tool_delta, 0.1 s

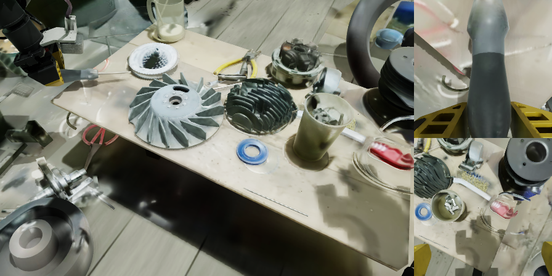R 321 163 328, 1 89 45, 100 0 -2, 94. L -323 444 550, 30 95 2, 21 -5 -98, 33. Camera 475, 2 76 65, 100 -3 0

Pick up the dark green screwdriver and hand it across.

L534522439497509491489
